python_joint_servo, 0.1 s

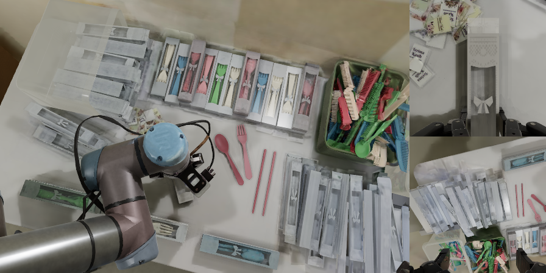R joints 44 -126 111 -93 -71 -40, 371 -373 401, 44 1 -90, 4 100 3, 87. L joints 43 -78 126 -138 -90 92, 402 63 23, 0 0 -100, 66 -75 -1, 41. Camera 310 -59 856, 24 11 -96, 42 -91 0
right.servo_j([0.767, -2.194, 1.944, -1.630, -1.238, -0.699])
right.gripper.move(0.087)
left.servo_j([0.742, -1.356, 2.199, -2.412, -1.565, 1.606])
left.gripper.move(0.041)

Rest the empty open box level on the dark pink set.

left.servo_j([0.764, -1.439, 2.100, -2.234, -1.558, 1.661])
left.gripper.move(0.040)
